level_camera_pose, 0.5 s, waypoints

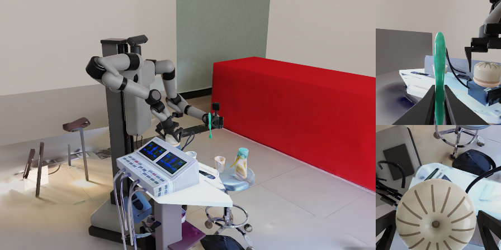R -81 671 1638, 23 93 28, 79 -1 -61, 89. L 122 638 1779, -33 -24 -91, -94 0 34, 10. Camera 979, 0 34 94, 100 0 0
R480668660523593528579499439089 L531659695467476409406500534010

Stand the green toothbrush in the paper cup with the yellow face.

R487644662522589539586502449076 L526660685467475409406500534000
